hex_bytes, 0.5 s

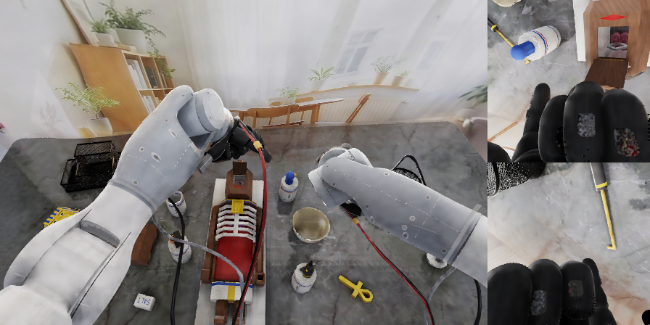R 236 604 456, 8 100 -3, -37 0 -93, 62, tips -37 -111 220, -20 -185 209, -6 -114 116, 1 -118 100, 4 -112 83. L 39 540 472, 75 51 -42, -6 69 72, 59, tips -36 130 201, -24 202 194, -14 134 98, -5 130 90, 3 129 80. Camera 714, 0 75 66, 100 0 0

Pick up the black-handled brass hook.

90D77F9BC7E27AEB5C537800800800800800800800800800800800800800800800800800800800800800587800800800800800800800800800800800800800800800
